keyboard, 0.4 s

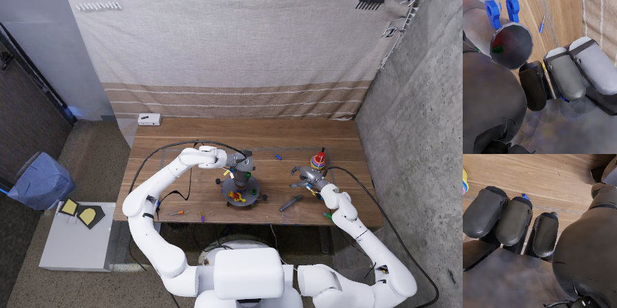R 290 1193 601, -45 89 8, -27 -5 -96, 58, tips -56 -131 234, -55 -198 235, -22 -142 136, 2 -144 130, 17 -149 127. L 30 1098 612, -20 87 45, 91 0 41, 76, tips -82 127 215, -83 215 216, -40 150 120, -16 154 117, 1 158 112. Camera 1402, -1 84 54, 100 2 0

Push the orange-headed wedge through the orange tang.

R> z2 L> a14 r37 s25 k7 q4 l9 x28 thumb 5 14 1 index 6 -13 1
